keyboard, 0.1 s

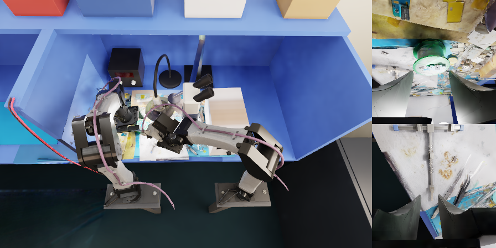R -33 803 306, -31 93 19, 29 -10 95, 30. L -195 805 416, 14 99 6, -12 -4 99, 63. Camera 852, 2 89 46, 100 -2 0

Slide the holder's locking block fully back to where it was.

R> a1 r1 w1
